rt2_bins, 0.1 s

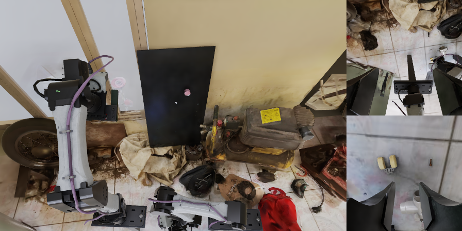R 16 -2 113, -12 48 -87, 98 21 -2, 38. L 271 270 778, 48 -1 -88, -2 -100 0, 87. Camera -116 13 1379, 56 1 -83, 3 -100 0

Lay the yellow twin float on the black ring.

0 125 129 122 127 128 134 146 128 128 128 128 128 128 0
